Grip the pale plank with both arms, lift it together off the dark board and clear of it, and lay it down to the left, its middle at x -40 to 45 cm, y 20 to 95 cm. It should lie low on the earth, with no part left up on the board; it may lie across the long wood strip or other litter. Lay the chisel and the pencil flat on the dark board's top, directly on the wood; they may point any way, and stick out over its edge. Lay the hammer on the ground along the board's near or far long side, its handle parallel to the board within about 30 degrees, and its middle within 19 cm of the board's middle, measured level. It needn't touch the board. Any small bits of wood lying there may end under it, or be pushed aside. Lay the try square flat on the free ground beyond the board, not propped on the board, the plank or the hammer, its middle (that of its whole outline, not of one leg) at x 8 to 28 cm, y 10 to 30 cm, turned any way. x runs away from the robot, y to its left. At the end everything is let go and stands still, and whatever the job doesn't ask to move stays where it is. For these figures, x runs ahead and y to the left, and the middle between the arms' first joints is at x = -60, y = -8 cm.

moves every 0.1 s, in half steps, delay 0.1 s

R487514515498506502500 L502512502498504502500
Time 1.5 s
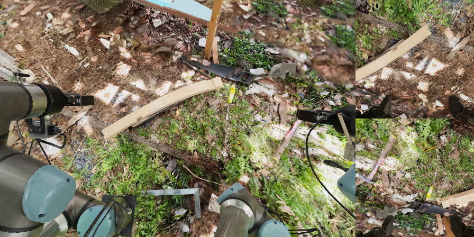C570 R600629299502587549400499505087 L419629312502588548400499506088

R473528529496512504500 L504526504496508504500
R445558559490524508500 L508550506492516506500
R420584582489534513500 L510570510488524509500
R399606605485544517500 L515596511485532513500
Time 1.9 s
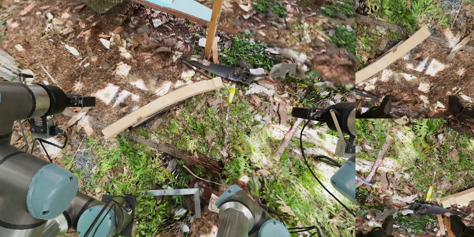C570 R597632302502588547401497510087 L420632313503588547400498509088

R381620620483550519500 L517616515483540515500
R372630628481554519500 L519632517481546517500
R366634634481556521500 L521642517479548519500
R362638634481558521500 L521648517477550519500
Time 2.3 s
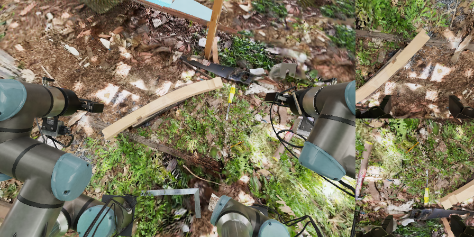C570 R583647318504592539406490533087 L422647315504592539404493527088

R362638636481558521500 L521652517477552521500
R362638636481558521500 L521652517477552521500
R362638636481558519500 L521652517477552521500
R362638636479558519500 L523652517477552519500
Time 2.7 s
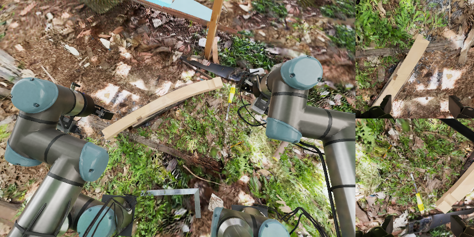C570 R566664334504595530418486555087 L424665317503596529413488548088

R362638638479558519500 L523652517477552519500
R362640638479558521500 L523646517477550519500
R362640636479558521500 L521640515477548519500
R366636634481556521500 L519626515481544517500
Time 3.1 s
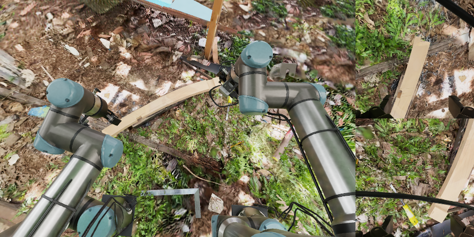C570 R552678349502598521433486572087 L427681319501598520424487564088

R368634630481554521500 L517614513483540515500
R383620616483548517500 L515598511485534513500
R397606601485544515500 L512584509486528511500
R417584578489534513500 L508564508490522508500
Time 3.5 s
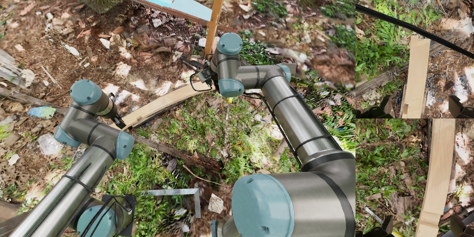C570 R537694365498599514452487587087 L429695320497599513437488577088

R437564561490526510500 L506550506492518506500
R458542540494516506500 L504532504496512504500
R475526523496510504500 L504520502498508502500
R487514513498506502500 L502510502
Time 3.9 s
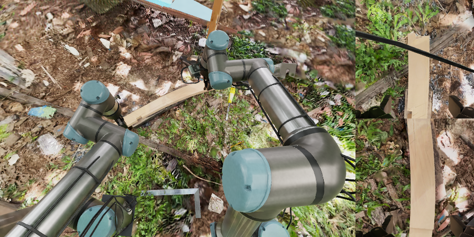C570 R528702373495599510463489592087 L430701321495599510444489582088

R492508506 L502506500
R496504502
R496502502
hold
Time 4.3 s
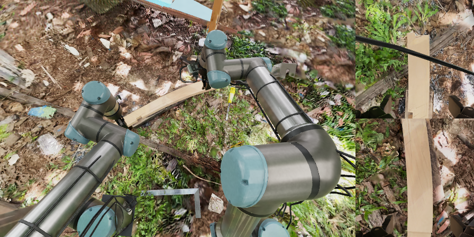C570 R527703374494599510465489593087 L430702321495599509445489583088

hold
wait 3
R500518502 L498518502
R498538504 L496536506
R494570508 L492570508
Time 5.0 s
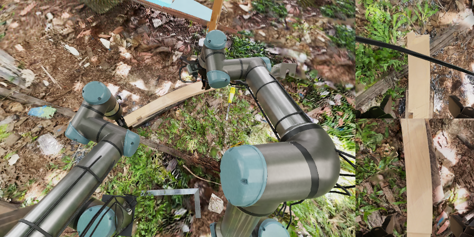C570 R527704374494599510465489593087 L430703321495599510445489583088

R492598508500498500500 L489596513
R490608510 L488606511
R492610508 L490608510
R494596506 L492592508
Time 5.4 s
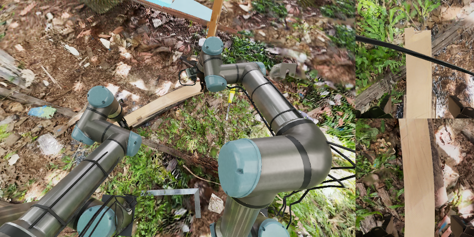C570 R526714375494599510465489593087 L429713323495599510445489583088

R494580506 L492578506
R496564504 L494562504
R498552502 L496550504
R498536502 L496534502
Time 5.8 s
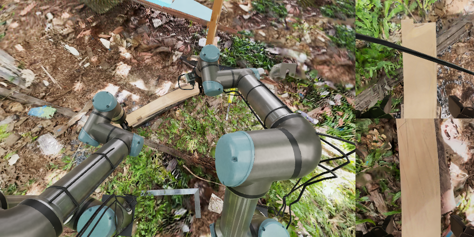C570 R525724376494599510465489593087 L428724324495599510445489583088

R500524500 L498522502
R500514500500500500460 L498512500498498500460
R500506500500500500460 L498506500498498500460
R500502498500500500460 L498502500500498500460
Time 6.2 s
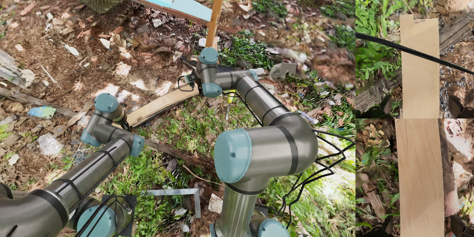C570 R525727376494599510465489593087 L428726324495599509445489583088

L498498500
R500500498500500500460 L500496500500500500460
R500498500500500500460 L500496500500500500460
R500496500500500500460 L500494500500500500460
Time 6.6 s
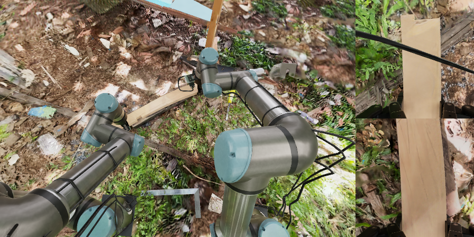C570 R525727376494599510465489593059 L428726324495599509445490583051

R500496500500500500460 L500494500500500500460
R500494500 L500494500500500500460
R500494500 L500494500
R500478500 L500480502
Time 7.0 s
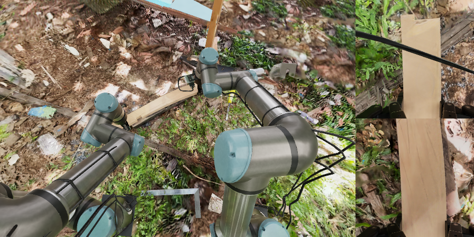C570 R525727376494599510465489593059 L428726324495599509445490583051

R500464500 L500464502
R500442500 L500444502
R500422502 L500426504
R500420502 L500426502
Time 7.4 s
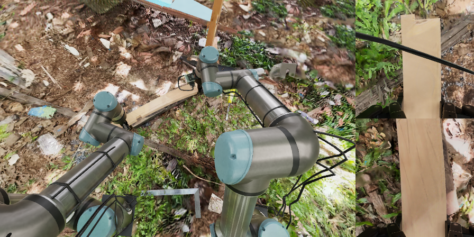C570 R525723376494599509465489593059 L428722323494599508445490583051

R500424502 L500430502
R500442502 L500448502
R500460502 L500466502
R500474502 L500480502
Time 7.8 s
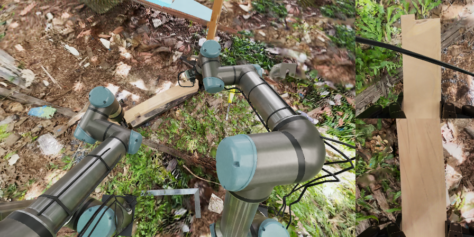C570 R525717376494599509465489593059 L428715323495599508445490583051

R500484502 L500488502
R500488502 L500494502
R500494502
hold
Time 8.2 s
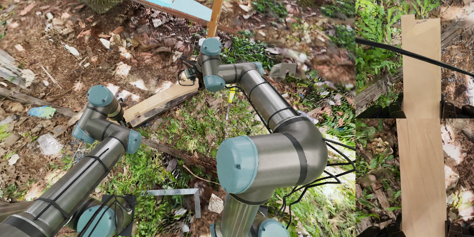C570 R525714376494599509465489593059 L428713324495599509445490583051

hold
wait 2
R483502483500502500490 L480500491500502500490
R468500465498504498490 L459496482500504500490
R437496431498508498490 L420492462498508500490
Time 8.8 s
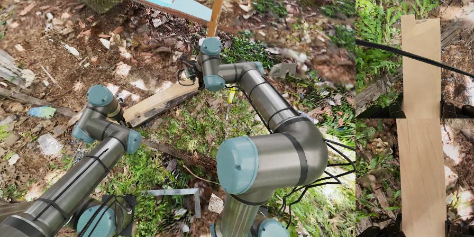C570 R525714376494599510465489593059 L427713324495599509445489583051

R409492402496512498490 L387488447498512498490
R388490379496516498490 L361486434496516498490
R374488364494518498490 L344486425496518498490
R365490356494518498490 L338486421496518498490
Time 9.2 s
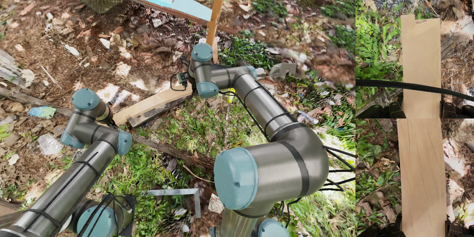C570 R515712366495599509469490594059 L415711318495600508449490586051

R361490352494518498490 L334488418496518498490
R359496350494518498490 L332494418496518498490
R359500348494520498490 L332498418494518498490
R357506346494520498490 L332504418494518498490
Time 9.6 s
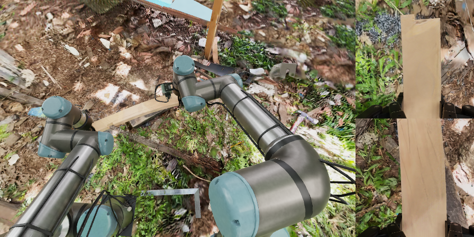C570 R498711349496600507476492597059 L395710309497600507456492589051

R357512346494520498490 L334510418494518498490
R357518346496520498490 L334518420496520498490
R357524346496520498490 L336524421496520498490
R357532346496520498490 L336532423496520498490
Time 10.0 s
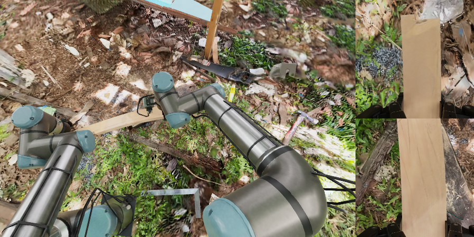C570 R480712331497600505484494599059 L375711300497600505463494593051

R357538346496522498490 L338538425496520498490
R357546346494520498490 L340546425494520498490
R359554346494522498490 L342554427494520498490
R359560348494520498490 L344558427494520496490
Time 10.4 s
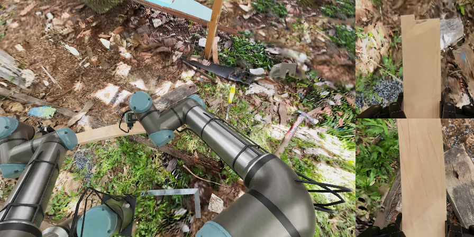C570 R463716313498600504492496600059 L355715291498600503471496596051

R357562350494520498490 L344562427496520496490
R361568354494520498490 L351570431496520496490
R365574358494520496490 L357576435496520498490
R393586385496516496490 L385586447498514498490
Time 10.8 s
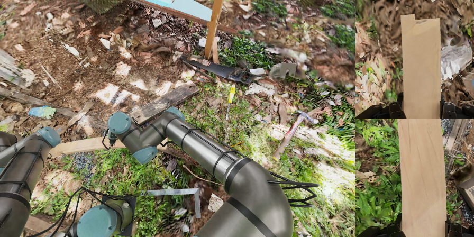C570 R443724293499600502502498600059 L334723281500600501481499598051

R418596412498512498490 L412596458498510500490
R447590442498508498490 L443588471
R468582465 L467578481
R485566481 L481562489
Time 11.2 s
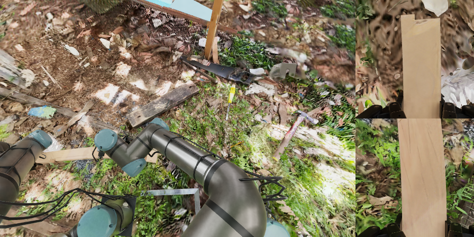C570 R434734283500600501506499600059 L324734276500600500485500599051

R494554490 L492550494
R500540494 L498536496
R502528496 L500524498
R502518496500500498521 L500514498500500498530
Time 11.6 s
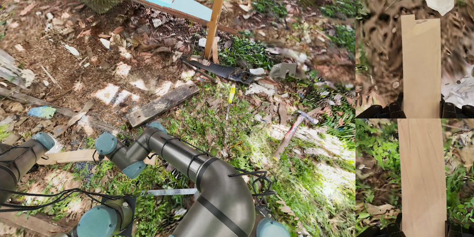C570 R432739283500600501507499600059 L323739276500600500485500599051

R502512498500500498521 L502508498500500498530
R504508498500500498521 L502504498500500498530
R504508498500500500521 L502502500500500498530
R504506498498500500516 L502502500500500500522
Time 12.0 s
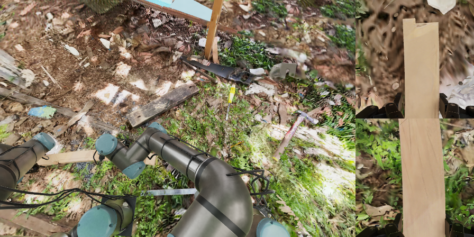C570 R432740283500600501507499600078 L323740276500600500485500599073

R504506498 L502502498500500500508
R502504498
hold
hold
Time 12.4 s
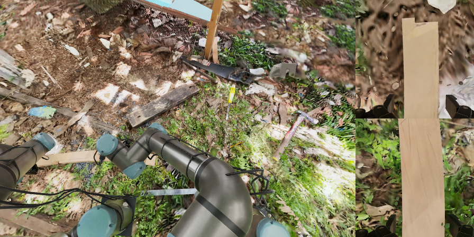C570 R433741282500600500507500600080 L323740276500600500485500599081

hold
R500474502 L500478500
R500448502500496500500 L498456500
R520402509502490500500 L498410500
R541362518502486500500 L498372502
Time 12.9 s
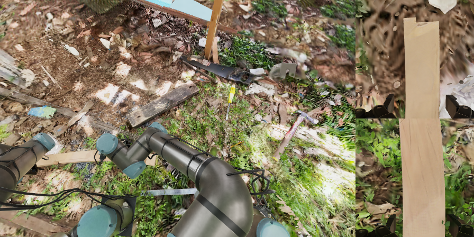C570 R433739282501600500506500600080 L323738275500600500485500599081

R594374534502482500500 L498344502
R642396549502480500500 L498328502
R681434560502480500476 L500336500
R705460567502480502476 L500348500
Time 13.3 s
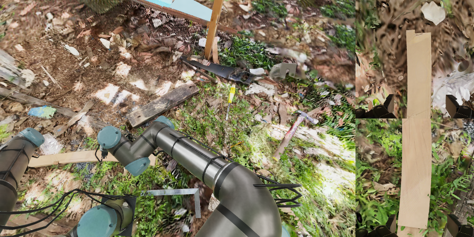C570 R446724287501600500498500600080 L323719276500600500485500599081

R717478570502480502476 L500378500
R724488572500480502490 L500404500
R726492574500480500491 L500436500
R726494574500480500500 L500460500
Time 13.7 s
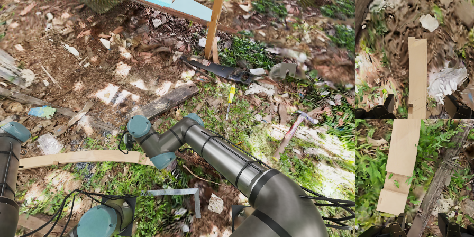C570 R472722295500600500490500599055 L323705276500600500485500599081

R726494574502480500500 L500478500
R728496574502480500500 L498486500
R728496574502480500500 L498492502
R728496574502480500500 L498498502
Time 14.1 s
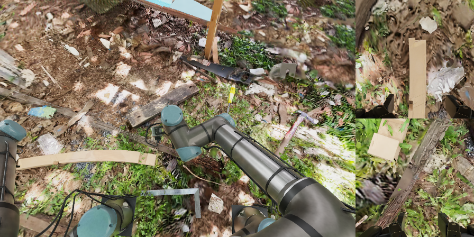C570 R500722304500600500481500598055 L323702276500600500485500599081

R728496574502480500500 L500500500
R728496574502480500500 L500504500
R730496574502480500500
R730496574502480500500
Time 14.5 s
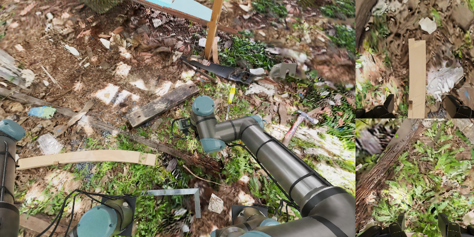C570 R524722312500600500474500597055 L323702276500600500485500599081

R726496572502480500500
R720496572500482500500
R697496563500484500500
R675496558500486500500
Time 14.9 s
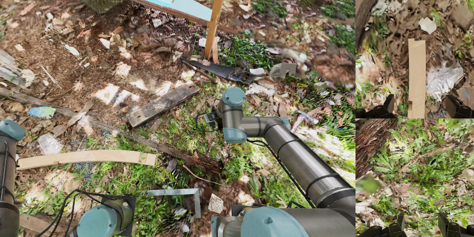C570 R551722321500600500466500594055 L323702276500600501485499599081

R636498544500488500500
R606498535502490500500
R569498523502494500500
R541496516
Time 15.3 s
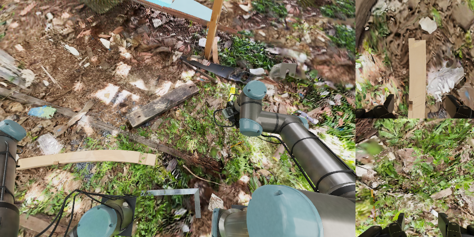C570 R569721327500600500462500592055 L323703276500600500485500599081

R523496511
R510496508
R504496506
R502498504
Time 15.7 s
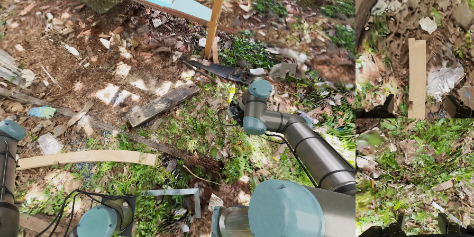C570 R572721328500600500461500592055 L323703276500600500485500599081

R502498504
hold
hold
hold
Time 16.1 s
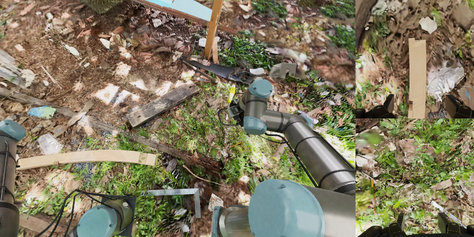C570 R573721328500600501461499592055 L323703276500600500485500599081

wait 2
R509500476
R518500453
R536500412
R548498378
R554500365
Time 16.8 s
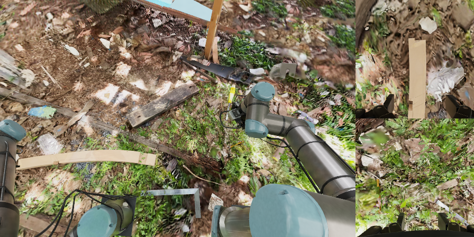C570 R576721322500600501461499592055 L323703276500600500485500599081

R556500363
R545500386
R536500408
R523500439
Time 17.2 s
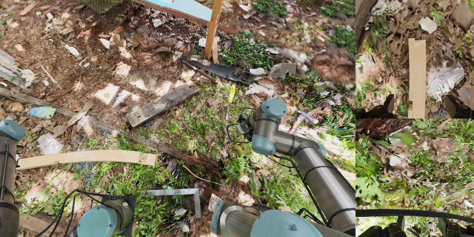C570 R582721307500600501461499592055 L323703276500600500485500599081

R514500461
R507500478
R503500488
R502500494
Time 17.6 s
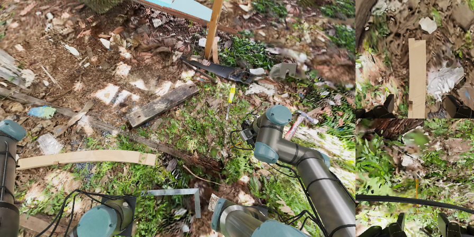C570 R584721302500600501461499592055 L323703276500600500485500599081

hold
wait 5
R492522498500500504500
R486546497502500510500
R478582493505500516500
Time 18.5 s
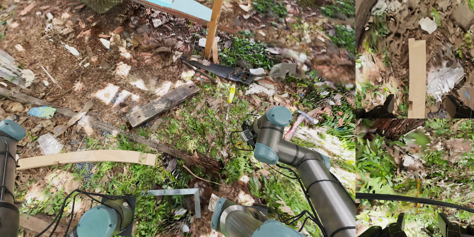C570 R584722302500600501461499592055 L323703276500600501485500599081

R471612489507500520500
R476616491507500518500
R480612493505500512500
R488588495502500508500
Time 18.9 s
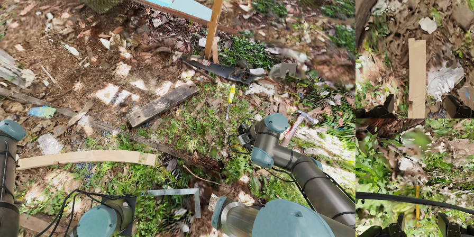C570 R581733301493600503461494592055 L323703276500600501485500599081

R492568496
R496550496
R498538498
R500526498
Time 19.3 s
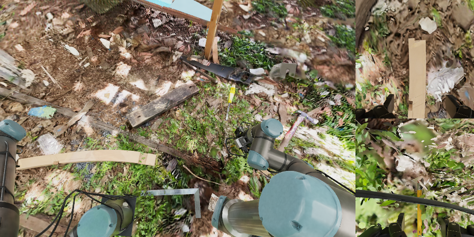C570 R580743300490599504461492592055 L323703276500600501485500599081

R500518498
R500510500500500500460
R500506500500500500460
R500504500500500500460
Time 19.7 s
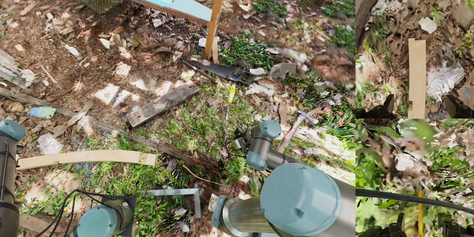C570 R580744300490599504461492592055 L323703276500600501485500599081

hold
R500502500500500500460
R500500500500500500473
R500500500500500500484
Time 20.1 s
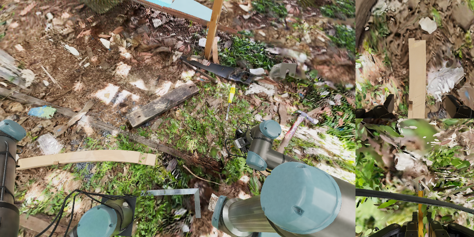C570 R580745300490599504461492592015 L323703276500600500485500599081

R500500500500500500484
R500500500500500500493
R500500500500500500493
R498476500500500500493
R498452500
R472414507500498498493
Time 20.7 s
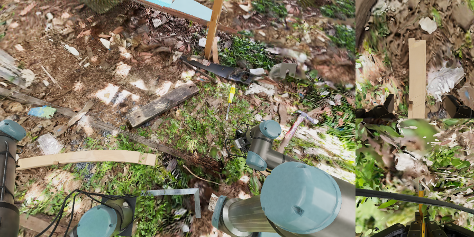C570 R580744300490599504461492592007 L323703276500600500485500599081

R449382518502496498493
R399382533502494498493
R360390544504494498493
R328406554504492498493
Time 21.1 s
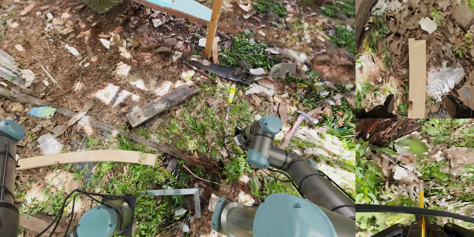C570 R574733302491599504460492591007 L323703276500600500485500599081

R309416561504492498493
R297428563504492498493
R289434566504492498493
R285446564504494498493
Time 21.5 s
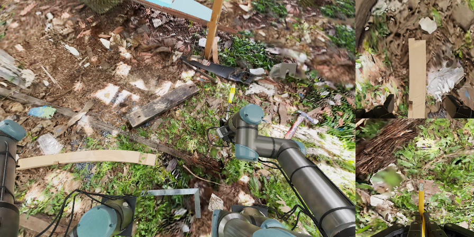C570 R549721310491599506456491590007 L323703276500600500485500599081

R283452564504494498493
R281462564504494498493
R279470566502494498493
R277478566502492498493
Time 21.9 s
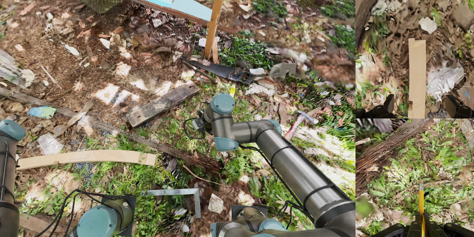C570 R527717318492599507454490588007 L323703276500600500485500599081

R277486566502492498493
R277490566502492498493
R277494566504492498493
R277496566504492498493
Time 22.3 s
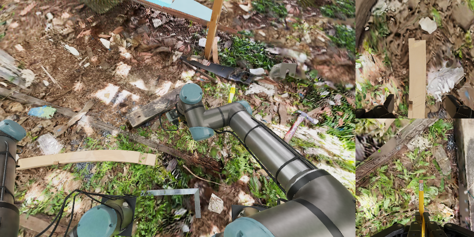C570 R497714327493599507451490587007 L323703276500600500485500599081

R277498566504494498493
R283502564504494498493
R289504562502494498493
R324528550502494498493
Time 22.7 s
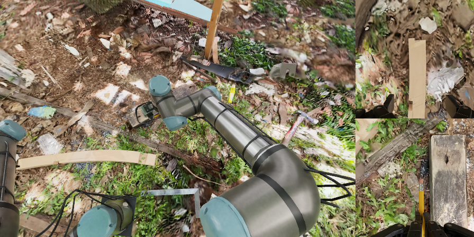C570 R474714334493599509449489585007 L323703276500600500485500599081

R358550541
R405562526
R443566515
R468558507
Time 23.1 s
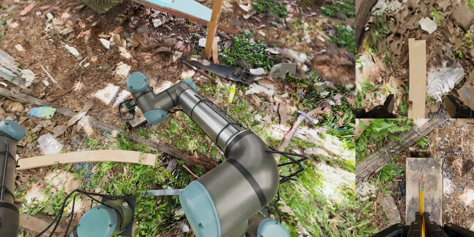C570 R455720340494599509447489584007 L323703276500600500485500599081

R484548503
R490532502
R494520500
R498512500500500500521
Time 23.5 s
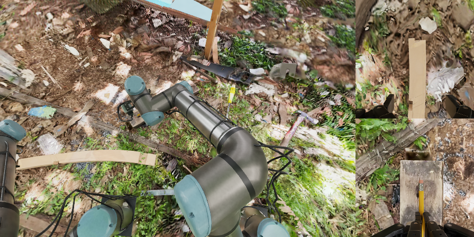C570 R453725341494599509447489584007 L323703276500600500485500599081

R498506498500500500521
R500504498500500500521
R500502498500500500521
R498502498500500500510
